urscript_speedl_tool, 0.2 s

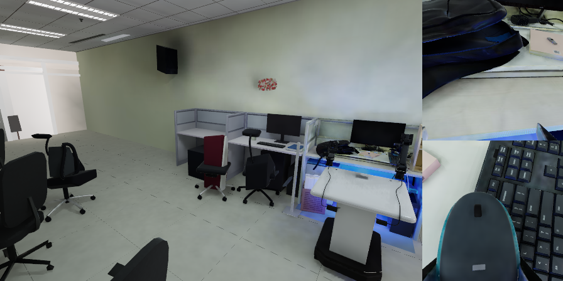R 2155 753 2386, 24 68 69, 92 6 -38, 59. L 1521 730 2483, 73 24 64, 68 -17 -72, 88. Camera 901, 0 24 97, 100 0 0

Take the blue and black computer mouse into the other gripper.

speedl(in_tool([0.007, -0.085, -0.021, 0.26, 0.08, -0.18]), a=5) # right
rq_move(202) # right
speedl(in_tool([0.030, 0.043, 0.046, -0.34, -0.07, 0.16]), a=5) # left
rq_move(0) # left
